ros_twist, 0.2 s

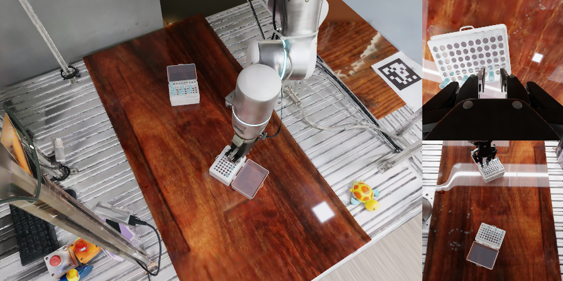R 337 245 75, -1 0 -100, -95 -31 1, 23. Camera 633 541 1001, -23 -39 -89, -88 48 2

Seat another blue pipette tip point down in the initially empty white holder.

twist: {linear: {x: 0.004, y: 0.002, z: 0.003}, angular: {x: 0.00, y: 0.00, z: 0.00}}
gripper: {position: 0.000}
